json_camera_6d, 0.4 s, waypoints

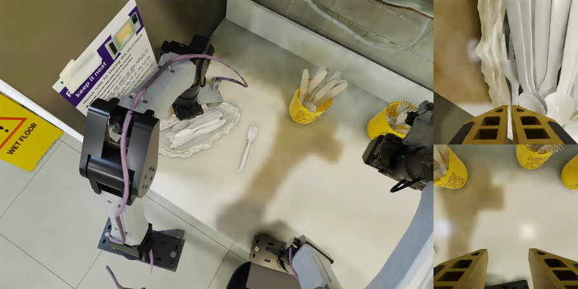R 333 29 551, 13 -2 99, 89 45 -11, 38. L -92 -89 768, -16 30 94, 36 90 -23, 3. Camera 760, 1 -28 -96
{"right": {"position": [0.333, 0.029, 0.551], "rotation": [0.443, -0.893, -0.076, 0.887, 0.449, -0.107], "gripper": 0.038}, "left": {"position": [-0.092, -0.089, 0.768], "rotation": [0.917, -0.305, 0.257, 0.364, 0.904, -0.225], "gripper": 0.003}}

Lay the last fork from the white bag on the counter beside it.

{"right": {"position": [0.333, 0.029, 0.551], "rotation": [0.443, -0.893, -0.076, 0.887, 0.449, -0.106], "gripper": 0.039}, "left": {"position": [-0.091, -0.084, 0.786], "rotation": [0.909, -0.314, 0.274, 0.380, 0.894, -0.238], "gripper": 0.002}}
